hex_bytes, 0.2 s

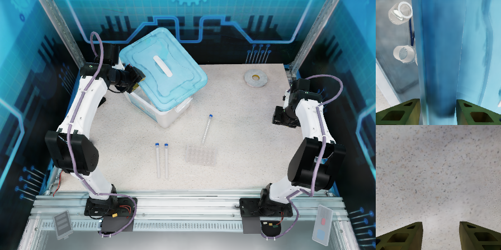R 391 820 485, 8 97 24, 97 -1 -25, 30. L -193 691 598, 40 76 51, 68 -62 38, 29. Camera 953, 0 87 50, 100 0 0

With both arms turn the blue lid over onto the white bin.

800800800800800800ACA83874384F87E7E06C6DE5
